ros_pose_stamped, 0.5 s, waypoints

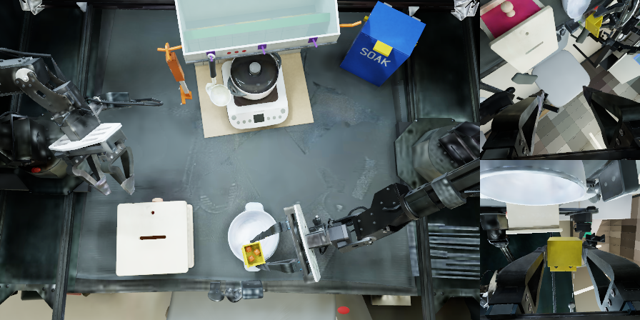R -225 -26 127, -24 89 -39, -97 -26 1, 44. L -110 225 270, -65 -41 -64, -2 -83 56, 54. Camera -177 14 870, 20 0 -98, 2 -100 0
right_pose: {position: {x: -0.2246, y: -0.0255, z: 0.1271}, orientation: {x: -0.659, y: 0.510, z: 0.439, w: 0.336}}
right_gripper: {position: 0.0436}
left_pose: {position: {x: -0.1099, y: 0.2251, z: 0.2702}, orientation: {x: 0.898, y: -0.112, z: -0.330, w: 0.270}}
left_gripper: {position: 0.0543}

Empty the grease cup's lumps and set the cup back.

right_pose: {position: {x: -0.2302, y: -0.0220, z: 0.1093}, orientation: {x: -0.600, y: 0.568, z: 0.482, w: 0.291}}
right_gripper: {position: 0.0000}
left_pose: {position: {x: -0.1097, y: 0.2251, z: 0.2702}, orientation: {x: 0.898, y: -0.113, z: -0.329, w: 0.270}}
left_gripper: {position: 0.0548}
